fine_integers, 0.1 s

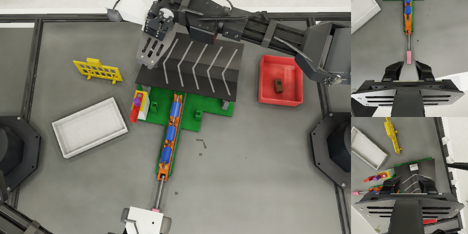R 227 53 137, 9 24 -97, 92 -40 -1, 50. L -190 61 81, 45 -9 -89, -22 -98 -1, 39. Camera -146 -1 780, 30 0 -95, -1 -100 0
22712,5271,13690,-24863,-16283,-3114,5048,-19033,6120,8089,29930,-3316,7274,3878

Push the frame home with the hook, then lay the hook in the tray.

24747,6427,13786,-23058,-17767,-3838,5156,-19052,6117,8077,29938,-3319,7274,3952
